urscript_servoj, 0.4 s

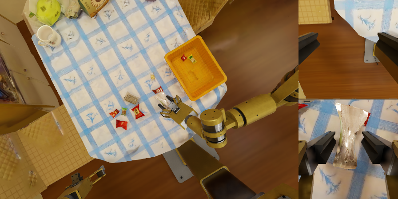R joints -19 102 13 -59 38 84 67, 461 28 50, 47 13 -87, 28 -96 1, 46. L joints 33 50 -63 -114 -78 135 -68, 353 472 136, 1 -3 -100, -4 -100 3, 91. Camera 475 109 908, 4 -2 -100, -51 -86 0
servoj([-0.3382, 1.7739, 0.2241, -1.0285, 0.6645, 1.4633, 1.1638]) # right
rq_move(126) # right
servoj([0.5719, 0.8754, -1.0989, -1.9928, -1.3655, 2.3541, -1.1932]) # left
rq_move(0) # left

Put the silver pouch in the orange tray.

servoj([-0.1901, 1.5473, 0.2946, -1.2667, 0.8639, 1.5837, 0.9917]) # right
rq_move(254) # right
